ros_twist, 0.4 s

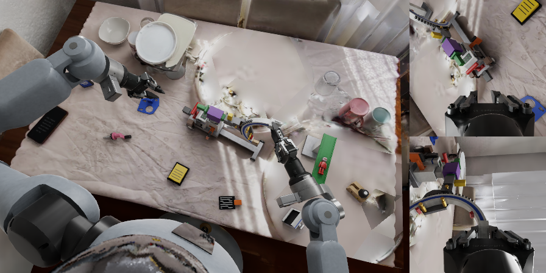R 484 -55 231, 67 74 -4, 6 0 100, 20. L 423 328 216, 37 -38 -85, -65 55 -52, 27. Camera 100 -12 1011, 31 16 -94, 46 -89 0

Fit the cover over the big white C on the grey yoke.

right_twist: {linear: {x: 0.000, y: 0.000, z: 0.000}, angular: {x: 0.00, y: 0.00, z: 0.00}}
right_gripper: {position: 0.018}
left_twist: {linear: {x: -0.007, y: 0.063, z: -0.105}, angular: {x: 0.44, y: -0.17, z: -0.28}}
left_gripper: {position: 0.033}
